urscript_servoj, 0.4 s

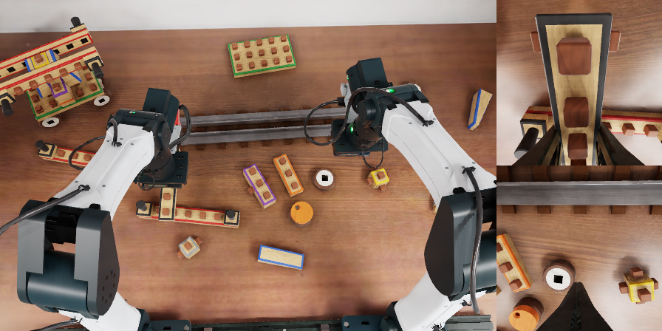R joints 9 105 78 -54 -2 8, 365 -180 104, 14 7 -99, 3 -100 -6, 0. L joints -10 103 70 -58 -1 -8, 307 195 81, -2 1 -100, -5 -100 -1, 31. Camera 31 29 898, 35 0 -94, -3 -100 -1
servoj([0.1657, 1.8366, 1.3561, -0.9371, -0.0314, 0.1425]) # right
rq_move(255) # right
servoj([-0.1824, 1.7939, 1.2130, -1.0092, -0.0186, -0.1314]) # left
rq_move(172) # left

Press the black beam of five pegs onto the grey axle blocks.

servoj([-0.1222, 1.9324, 1.5549, -0.8908, -0.0818, -0.1671]) # right
servoj([-0.1815, 1.7796, 1.2358, -1.0264, -0.0038, -0.1298]) # left
rq_move(254) # left
